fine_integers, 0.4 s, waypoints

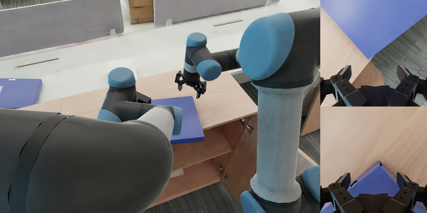R 595 -155 474, 0 1 -100, -80 -60 0, 85. L 429 169 529, 0 0 -100, -79 -61 0, 85. Camera -65 233 1263, 61 -22 -76, -35 -94 0
59475,-15501,47410,-28089,13940,117,8495,42940,16874,52943,-28132,13902,-6,8499

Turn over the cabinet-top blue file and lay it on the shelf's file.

59470,-15496,47400,-28085,13925,117,8499,38996,20948,68406,-28350,13452,38,8500
